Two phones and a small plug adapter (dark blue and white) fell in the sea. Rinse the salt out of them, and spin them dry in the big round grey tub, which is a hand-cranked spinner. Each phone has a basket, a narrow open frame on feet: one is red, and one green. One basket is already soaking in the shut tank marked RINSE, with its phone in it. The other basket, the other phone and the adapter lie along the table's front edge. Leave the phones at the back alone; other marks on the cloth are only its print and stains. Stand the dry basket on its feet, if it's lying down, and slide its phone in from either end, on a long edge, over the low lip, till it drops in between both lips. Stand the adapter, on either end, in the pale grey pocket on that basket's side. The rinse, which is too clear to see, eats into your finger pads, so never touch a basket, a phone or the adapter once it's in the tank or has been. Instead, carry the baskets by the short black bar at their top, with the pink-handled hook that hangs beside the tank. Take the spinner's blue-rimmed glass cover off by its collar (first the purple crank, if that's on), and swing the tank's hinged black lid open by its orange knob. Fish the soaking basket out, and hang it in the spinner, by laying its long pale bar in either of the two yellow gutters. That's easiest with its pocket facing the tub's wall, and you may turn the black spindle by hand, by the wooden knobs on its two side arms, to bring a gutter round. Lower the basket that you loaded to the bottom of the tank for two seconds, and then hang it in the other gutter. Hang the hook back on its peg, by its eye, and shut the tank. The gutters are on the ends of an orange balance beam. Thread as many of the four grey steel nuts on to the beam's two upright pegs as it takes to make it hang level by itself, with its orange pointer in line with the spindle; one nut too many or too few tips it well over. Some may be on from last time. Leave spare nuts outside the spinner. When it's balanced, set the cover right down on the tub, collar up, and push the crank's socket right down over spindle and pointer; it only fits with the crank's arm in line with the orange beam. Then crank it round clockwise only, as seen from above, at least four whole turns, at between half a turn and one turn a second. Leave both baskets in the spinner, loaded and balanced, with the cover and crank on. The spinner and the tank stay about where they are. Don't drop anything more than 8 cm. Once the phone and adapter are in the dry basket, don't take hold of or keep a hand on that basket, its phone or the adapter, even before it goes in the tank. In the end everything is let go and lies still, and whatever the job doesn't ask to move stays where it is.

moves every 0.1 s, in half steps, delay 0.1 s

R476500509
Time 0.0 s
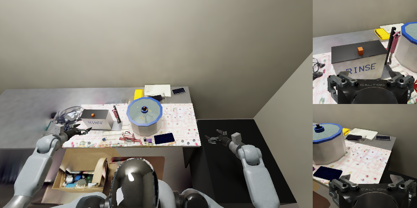C550 R592731375465557574591502542102e616695230 L368735394527560575595498468101e349690246

R452500520
R410500534503496501500
R387502542e526464554
R369502546503496501495e530452572
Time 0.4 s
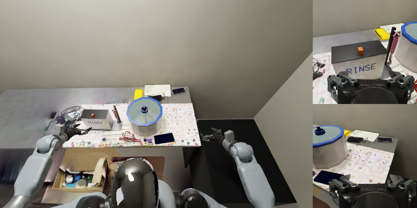C550 R581730381465556575591502541102e619693235 L368735394527560575595498468101e349690246

R368506545502496499495
R368506543502496499495
R368504545
R367502546503494501500
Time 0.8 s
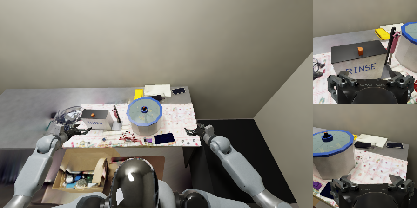C550 R559731390465555576591501541097e624686251 L368735394527560575595498468101e349690246

R369502546503494501500
R374506547
R374506547502496499500
R376506548502498499495
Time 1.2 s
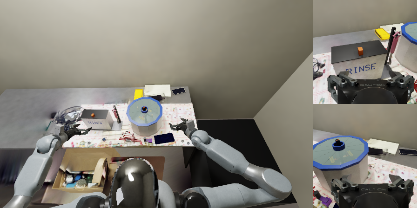C550 R529731402462553576590501544097e622676283 L368735394527560575595498468101e349690246

R376506548502498499495
R375502550503498501494
R379504553503498501500
R383504551
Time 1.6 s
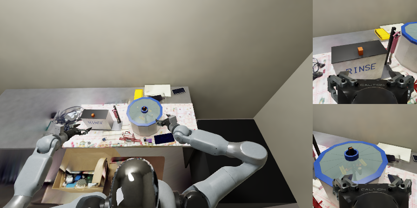C550 R503731412461552576589501545091e610670312 L368735394527560575595498468101e349690246

R387502551503500501500
R415500540
R440500528
R475500516
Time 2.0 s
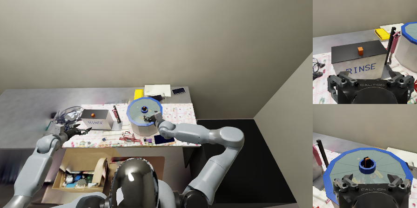C550 R483732420461550577589501545090e595669330 L368735394527560575595498468101e349690246

R492498506
R504500505
hold
hold
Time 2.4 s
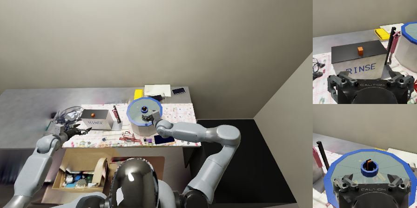C550 R480732421461550577589500545090e592670333 L368735394527560575595498468101e349690246

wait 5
R489514519
R479526539
R467540557502498499500
R465546572
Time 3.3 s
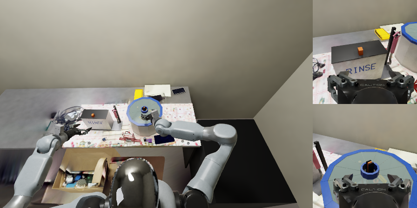C550 R477735426460550577589501546090e588671336 L368735394527560575595498468101e349690246

R475542559
R487528542
R494512520500500500460
R498506505500500500460
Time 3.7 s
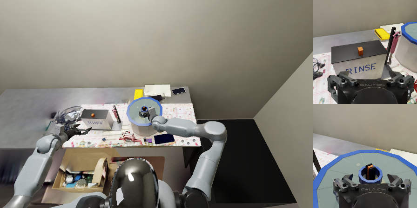C550 R473741436460550577589500546085e581675341 L368735394527560575595498468101e349690246

R498502501500500500460
R497502499500500500460
R497502499500500500460
R499502498499500498460
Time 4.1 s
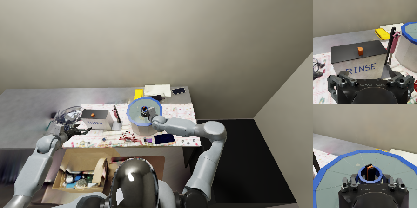C550 R473742437460550577589501546060e580675341 L368735394527560575595498468101e349690246

R499502498499500498460
hold
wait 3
R497484499 L502496513506492499484
R497466499 L502492528513482498484
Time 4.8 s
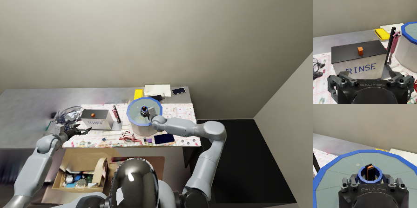C550 R473742437461550577589500545060e580674341 L368735395526559576595498469099e349690246

R498432501 L510490540521474497460
R495400503 L513484551527466496467
R513396514506500504490 L518492538521474497464
R534414515506500504490 L519494526514484498481
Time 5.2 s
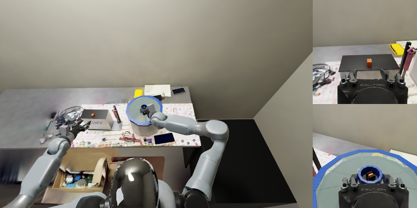C550 R473731436461552576589500546060e582670339 L368732404509545589600500490057e349690247

R576440521 L509498514506492499490
R601448527 L508504503
R625454536
R627462535
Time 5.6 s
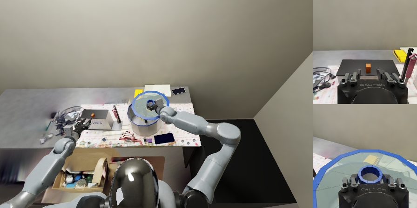C550 R489722439460552576589500546060e593667332 L369731407504541591600499496042e349687250

R627470535
R629476534
R632482535
R633482537
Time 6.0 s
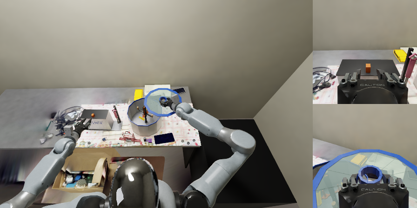C550 R515720445460551576588500547060e604667320 L369731407504541591600499496042e349687250

R630488536
R632494535
R625522534
R617546533
